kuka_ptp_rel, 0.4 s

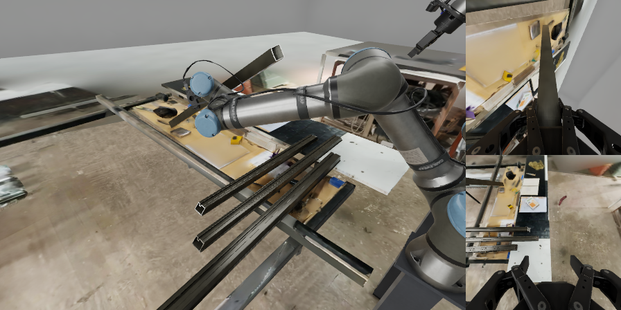R joints -73 -54 -110 -79 84 15, 368 -308 500, 48 2 -88, 1 -100 -1, 88. L joints -64 -135 -63 -44 30 -58, 903 290 341, 61 -66 -44, 59 1 81, 45. Camera 125 914 711, 60 -56 -57, -68 -73 0

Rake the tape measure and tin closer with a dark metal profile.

L: PTP_REL {A1 0.76, A2 4.48, A3 -4.04, A4 -3.30, A5 0.22, A6 0.65}
L: GRIP(4.4)
